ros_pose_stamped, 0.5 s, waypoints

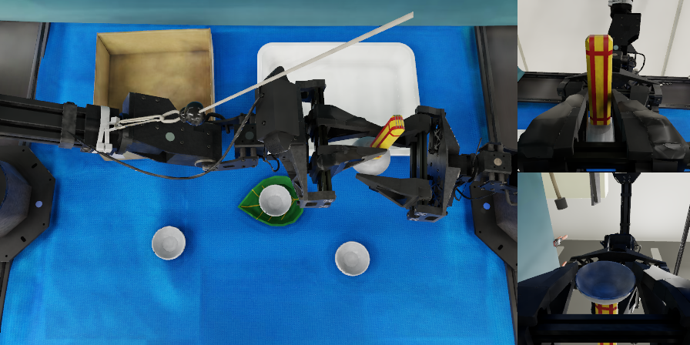R 31 -141 211, 10 99 0, -99 10 4, 53. L 30 -136 272, 5 -100 -3, -100 -5 0, 21. Camera -167 5 798, 28 0 -96, 2 -100 0
right_pose: {position: {x: 0.0308, y: -0.1407, z: 0.2106}, orientation: {x: -0.464, y: 0.534, z: 0.484, w: 0.515}}
right_gripper: {position: 0.0530}
left_pose: {position: {x: 0.0298, y: -0.1363, z: 0.2719}, orientation: {x: 0.521, y: -0.493, z: 0.505, w: 0.479}}
left_gripper: {position: 0.0207}

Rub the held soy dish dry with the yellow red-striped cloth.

right_pose: {position: {x: 0.0308, y: -0.1407, z: 0.2103}, orientation: {x: -0.464, y: 0.534, z: 0.484, w: 0.515}}
right_gripper: {position: 0.0121}
left_pose: {position: {x: 0.0266, y: -0.1209, z: 0.2769}, orientation: {x: 0.532, y: -0.504, z: 0.493, w: 0.469}}
left_gripper: {position: 0.0000}
